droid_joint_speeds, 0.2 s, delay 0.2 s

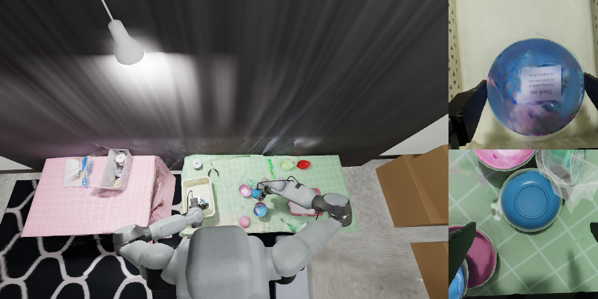R joints 0 34 -82 86 52 -29 -15, 390 -258 78, 10 18 -98, 87 -50 0, 99. L joints 39 -47 51 -102 -95 3 -60, 324 160 59, 34 3 -94, 13 -99 1, 80. Camera 64 -20 1560, 41 0 -91, -3 -100 -1

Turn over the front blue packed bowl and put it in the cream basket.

[0.18, 0.04, -0.26, 0.00, 0.15, 0.08, 0.07, 0.00, 0.02, -0.03, 0.00, 0.07, 0.02, -0.01, 0.05, 0.40]
